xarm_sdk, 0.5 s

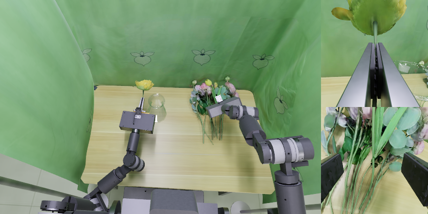R 598 -256 143, 54 -3 -84, 34 -91 24, 69. L 559 141 217, 99 -10 -1, -10 -99 6, 0. Camera 39 35 1246, 43 1 -90, 5 -100 1
right.set_servo_cartesian([598.4, -255.6, 143.2, 164.0, -28.6, 28.0])
right.set_gripper_position(678)
left.set_servo_cartesian([558.6, 141.4, 216.9, 103.2, -86.4, 70.8])
left.set_gripper_position(1)

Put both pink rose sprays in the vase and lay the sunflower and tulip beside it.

right.set_gripper_position(683)
left.set_servo_cartesian([538.4, 271.8, 33.1, 174.3, -66.4, 15.3])
left.set_gripper_position(0)
